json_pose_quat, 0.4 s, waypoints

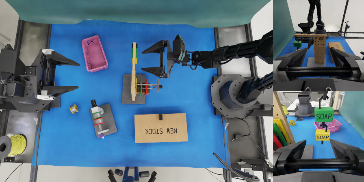R 122 -50 133, 1 99 -15, 100 -1 1, 65. L 4 178 291, 2 -100 -6, -100 -2 1, 65. Camera -132 -15 771, 19 0 -98, 2 -100 1
{"right": {"position": [0.122, -0.050, 0.133], "rotation": [0.455, -0.538, -0.536, -0.465], "gripper": 0.065}, "left": {"position": [0.004, 0.178, 0.291], "rotation": [0.480, 0.523, -0.508, 0.488], "gripper": 0.065}}

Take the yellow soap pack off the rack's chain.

{"right": {"position": [0.129, -0.048, 0.128], "rotation": [0.466, -0.533, -0.535, -0.462]}}
